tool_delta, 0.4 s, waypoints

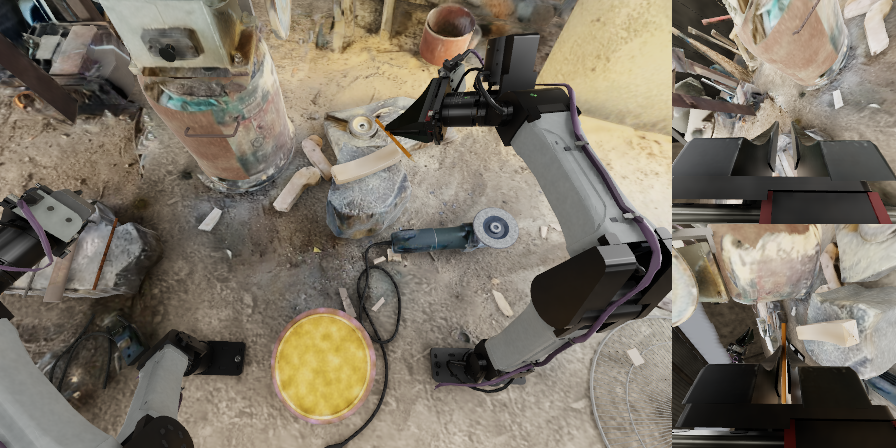R 106 446 366, -84 42 35, 42 90 -9, 6. L -413 412 197, 23 38 89, 60 67 -44, 20. Camera 704, -1 94 35, 100 1 0

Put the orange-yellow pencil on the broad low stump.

R462441502527495497494 L559522506508525526518
